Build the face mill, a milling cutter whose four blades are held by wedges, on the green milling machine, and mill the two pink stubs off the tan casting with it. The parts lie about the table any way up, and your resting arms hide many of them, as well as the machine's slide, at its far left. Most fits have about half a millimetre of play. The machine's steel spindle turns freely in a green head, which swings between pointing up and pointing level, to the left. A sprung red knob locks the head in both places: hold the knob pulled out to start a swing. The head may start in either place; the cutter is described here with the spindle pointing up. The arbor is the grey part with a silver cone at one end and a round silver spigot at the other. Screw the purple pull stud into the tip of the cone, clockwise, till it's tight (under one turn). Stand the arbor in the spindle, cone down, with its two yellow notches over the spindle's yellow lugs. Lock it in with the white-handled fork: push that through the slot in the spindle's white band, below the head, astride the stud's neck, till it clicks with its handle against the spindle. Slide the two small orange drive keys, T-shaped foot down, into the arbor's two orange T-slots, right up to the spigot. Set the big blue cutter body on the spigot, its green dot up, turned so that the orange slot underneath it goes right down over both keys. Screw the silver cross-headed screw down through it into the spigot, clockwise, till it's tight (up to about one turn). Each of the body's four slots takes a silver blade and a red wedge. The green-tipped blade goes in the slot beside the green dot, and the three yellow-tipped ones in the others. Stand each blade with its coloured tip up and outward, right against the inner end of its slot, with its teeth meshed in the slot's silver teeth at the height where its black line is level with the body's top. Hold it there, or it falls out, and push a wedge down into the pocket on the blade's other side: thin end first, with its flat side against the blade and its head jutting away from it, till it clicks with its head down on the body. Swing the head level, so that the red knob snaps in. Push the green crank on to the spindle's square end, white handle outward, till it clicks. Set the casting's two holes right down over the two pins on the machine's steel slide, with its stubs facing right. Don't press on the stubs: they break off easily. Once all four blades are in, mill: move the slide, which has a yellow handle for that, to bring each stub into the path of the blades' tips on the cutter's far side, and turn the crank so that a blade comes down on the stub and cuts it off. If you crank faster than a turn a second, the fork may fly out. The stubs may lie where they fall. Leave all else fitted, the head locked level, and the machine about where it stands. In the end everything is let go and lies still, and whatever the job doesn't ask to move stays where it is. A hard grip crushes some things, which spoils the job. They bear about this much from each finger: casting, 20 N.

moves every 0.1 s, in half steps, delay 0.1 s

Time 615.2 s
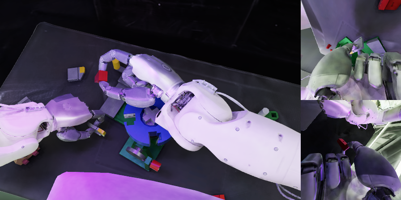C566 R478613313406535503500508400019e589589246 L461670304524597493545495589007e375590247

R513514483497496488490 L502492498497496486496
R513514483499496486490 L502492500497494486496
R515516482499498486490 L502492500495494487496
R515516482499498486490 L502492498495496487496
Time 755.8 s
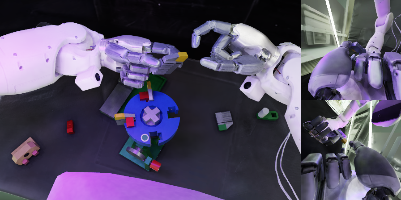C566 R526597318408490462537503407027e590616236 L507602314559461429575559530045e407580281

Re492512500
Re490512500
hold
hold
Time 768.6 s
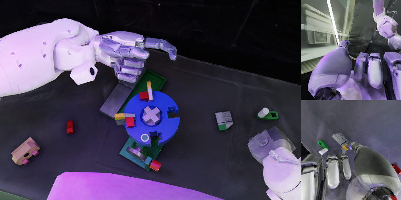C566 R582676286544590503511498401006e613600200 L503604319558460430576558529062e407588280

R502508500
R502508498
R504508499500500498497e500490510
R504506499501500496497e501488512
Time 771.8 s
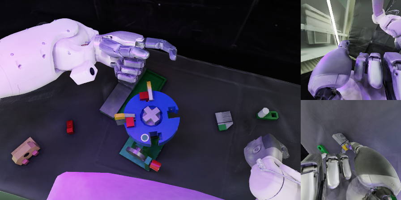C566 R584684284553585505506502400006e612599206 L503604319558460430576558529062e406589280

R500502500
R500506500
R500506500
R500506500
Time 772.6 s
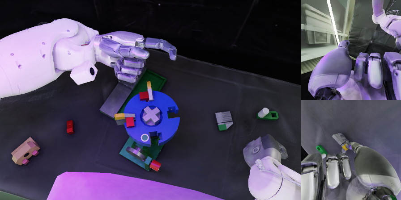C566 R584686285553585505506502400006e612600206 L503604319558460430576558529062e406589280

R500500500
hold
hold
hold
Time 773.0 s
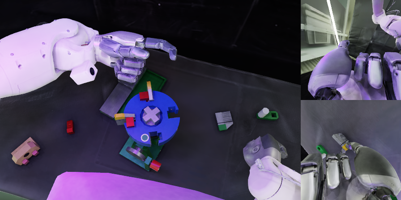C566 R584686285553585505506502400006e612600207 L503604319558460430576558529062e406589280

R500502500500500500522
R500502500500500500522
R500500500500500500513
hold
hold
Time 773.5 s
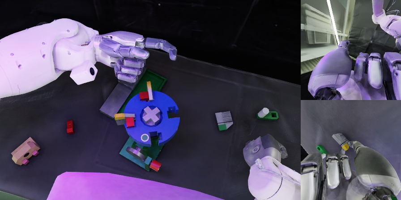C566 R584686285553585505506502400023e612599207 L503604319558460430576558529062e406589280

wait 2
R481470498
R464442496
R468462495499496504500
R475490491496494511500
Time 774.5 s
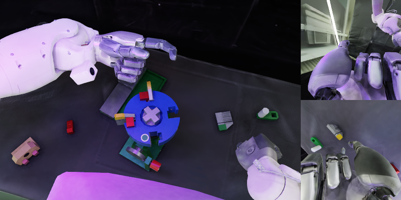C566 R574678282544590504512499401023e613597204 L503604319558460430576558529062e406589280

R477498491495492513514
R475498489495492513506
R475498489494494512500
R480498492496494511500
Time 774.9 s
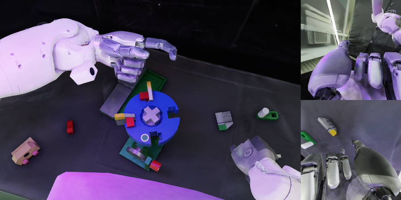C566 R569678279535594503518496402035e613596203 L503604319558460430576558529062e406589280

R480498492496492511500
R477498491494492512500
R475498491495492513500
R475496491495492513500
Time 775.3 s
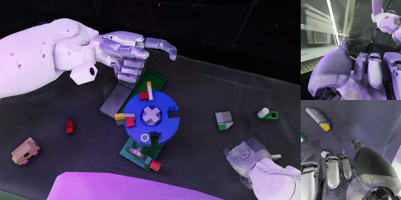C566 R564678277526596501524494403035e613596202 L503604319558460430576558529062e406589280

R480496492494494510500
R480498492496494509500
R475498491497492513500
R475498489495492513500
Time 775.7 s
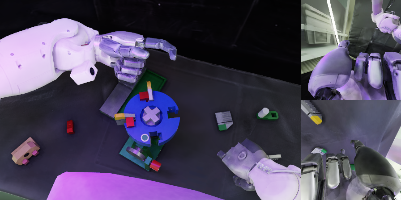C566 R559677276518598498530493405035e613595202 L503604319558460430576558529062e406589280

R475498489492494512500
R480498492494494512500
R480498494496492511500
R477498491496492511500
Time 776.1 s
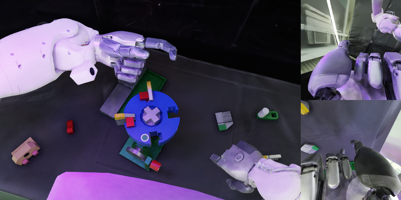C566 R554677273509599494535492407035e613595202 L503604319558460430576558529062e406589280

R473498490495492513500
R473498490495492513500
R480498492496494511500
R480498492494494512500
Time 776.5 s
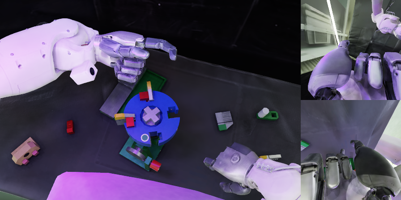C566 R549676271501600491541492409035e613595202 L503604319558460430576558529062e406589280

R475498491494492512500
R475498491494492512500
R475500489495492513500
R477500491496494511500
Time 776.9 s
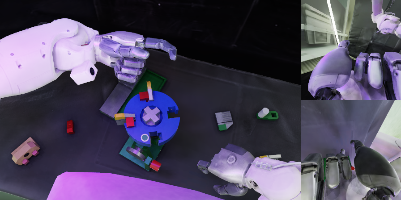C566 R544676269493599487546492412035e613596203 L503604319558460430576558529062e406589280

R480498492494494512500
R475498491495492513500
R473498490494492512500
R475498489494492512500
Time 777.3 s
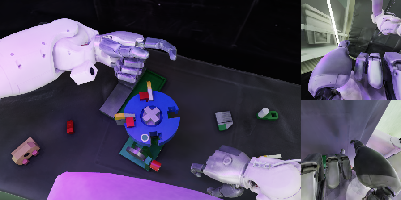C566 R539676267484597483552493415035e612597205 L503604319558460430576558529062e406589280

R480498492496494511500
R479500490496494511500
R475500491494492512500
R475500491494492512500
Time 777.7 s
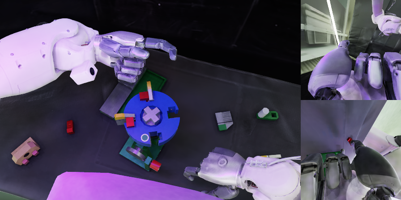C566 R534676265476594477557495418035e612598207 L503604319558460430576558529062e406589280

R479500490496494511500
R482500492496494509500
R484500493495494507500
R487502495497496507500
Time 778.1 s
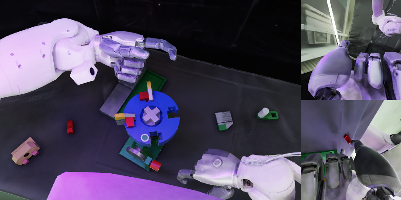C566 R530675263470591473562497421035e611600209 L503604319558460430576558529062e406589280

R488506494
R488506492499498504500
R488506494499498504500e497496513
R491506496498498502500e497494515
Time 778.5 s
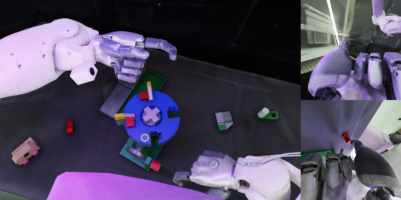C566 R527677262467590471563498423035e610600211 L503604319558460430576558529062e406589280

R494502499498498502500
R493504497
R493504495498498502500
R493504495
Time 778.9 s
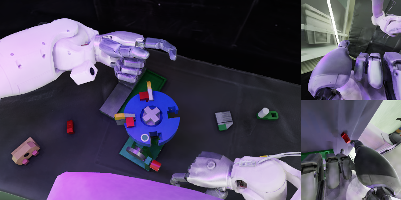C566 R526677261466589470564498423035e610600213 L503604319558460430576558529062e406589280

R493504497498498502500
R493502497
R495502497501498504500
R495504497
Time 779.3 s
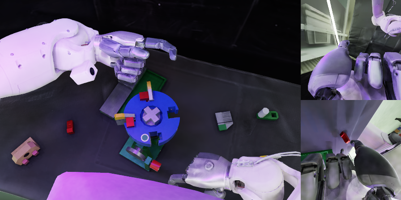C566 R524678260465588469565499424035e609601214 L503604319558460430576558529062e406589280

R495504497498498502500
R493504497
R493504497
R493502497498500502500
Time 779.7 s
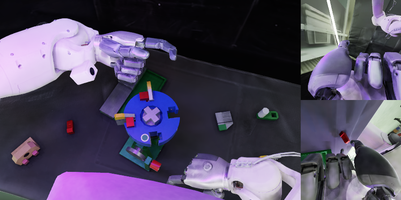C566 R523679260464587468566500425035e609601214 L503604319558460430576558529062e406589280

R495502497
R498502498e498492509
Re498492509
hold
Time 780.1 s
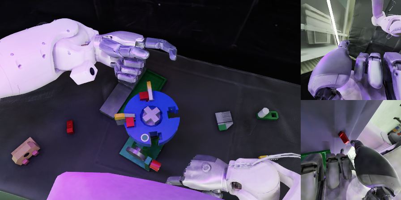C566 R522679259463587467566500425036e609601215 L503604319558460430576558529062e406589280

hold
hold
hold
hold
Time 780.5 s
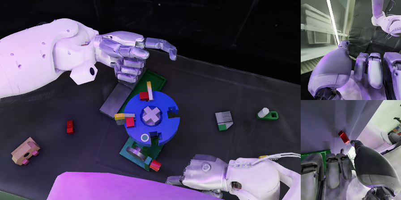C566 R522679259463587467566500425036e609601215 L503604319558460430576558529062e406589280

R508504500498512502500
R515506501497526505500
R510504498499518504500
R510504498499516504500
R512504499497522505500
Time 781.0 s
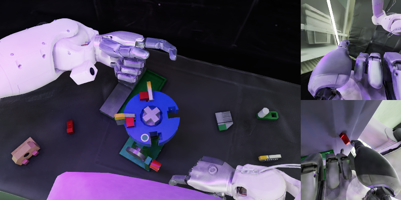C566 R524680259456585472555501417036e610601211 L503604319558460430576558529062e406589280

R512504499497518503500
R510504500498516502500
R508504500499518504500
R510506498499518504500
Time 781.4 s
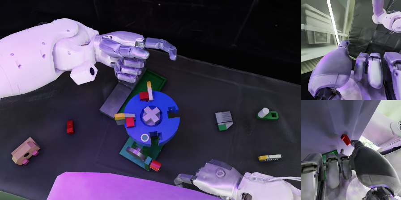C566 R527681260451584477543501410036e611601206 L503604319558460430576558529062e406589280

R508504498498514502500
R502504500498508502500
R498506498
R498508498498504500500
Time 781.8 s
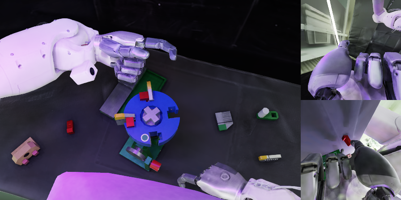C566 R528682259447583481535501406036e612601203 L503604319558460430576558529062e406589280

R498508498
R498506498500504502500
R498506498
R498506498500504500500
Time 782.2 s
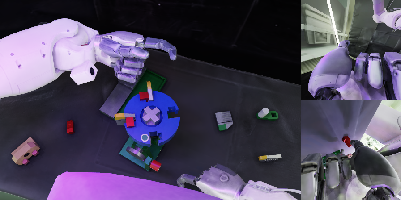C566 R527683259446582482533501406036e612602204 L503604319558460430576558529062e406589280

R498506498500506500500
R498506498
R498508498498504502500
R498508498
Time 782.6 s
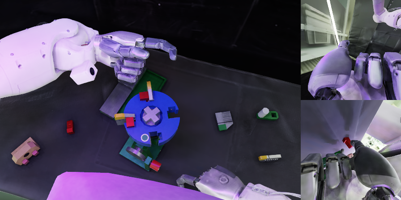C566 R527685259445582483530500404036e611602203 L503604319558460430576558529062e406589280

R498506498500504500500
hold
hold
hold
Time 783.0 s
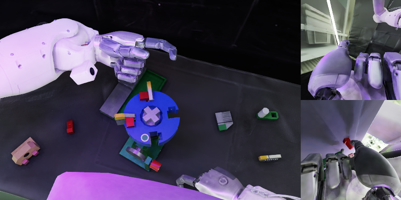C566 R527686259445582485527500404036e611603204 L503604319558460430576558529062e406589280

hold
R496504499500490500500
R493508497500482500500
R491510498500484500500
R494508499500488500500
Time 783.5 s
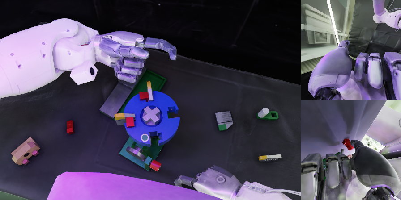C566 R526687259446582480535500406036e611604206 L503604319558460430576558529062e406589280

R494506499500488500500
R494506499500488500500
R494506499500488500500
R494506499500488500500
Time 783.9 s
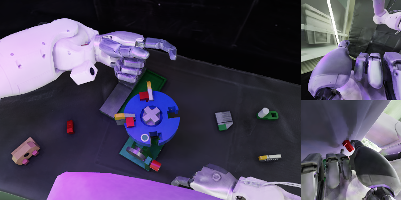C566 R525689258448582475543501410036e609605209 L503604319558460430576558529062e406589280

R494506499500490500500
R496504499500494500500
R498504498
R497506497
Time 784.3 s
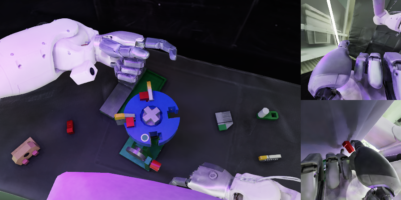C566 R524690258449582473548501413036e608606212 L503604319558460430576558529062e406589280

R495506497
R496506499
R496506499
R496506499
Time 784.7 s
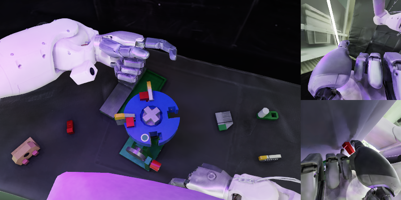C566 R523691258449582472549501413036e608606212 L503604319558460430576558529062e406589280

R496506499
R495506497
R498504498
hold
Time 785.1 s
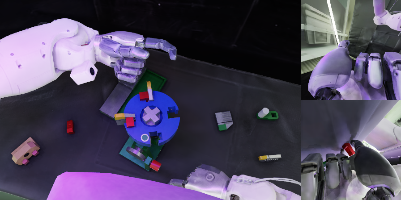C566 R522692257449582472549501413036e608607213 L503604319558460430576558529062e406589280

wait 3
R500502500
hold
R500502500
R500504500
R500500500
hold
R502500500
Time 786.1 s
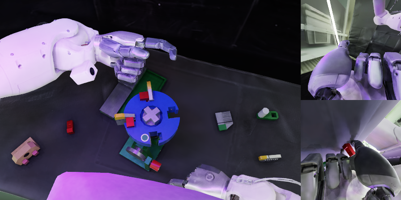C566 R522692258449582472549501413036e608607213 L503604319558460430576558529062e406589280

hold
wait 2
R500500500500500500463
R500500498498498500463
R502500500498498500488
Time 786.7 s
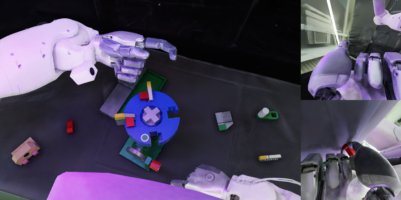C566 R522692257449582472549500413015e608607213 L503604319558460430576558529062e406589280

R500500500500500500488
R500500500500500500488
hold
hold
